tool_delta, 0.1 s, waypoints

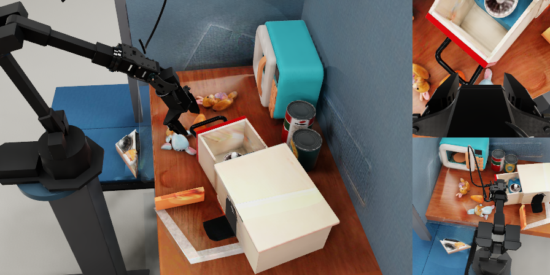R -43 678 673, 40 91 8, -42 26 -87, 53. Camera 810, 0 74 67, 100 0 0

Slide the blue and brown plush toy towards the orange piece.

R466496495504500532501
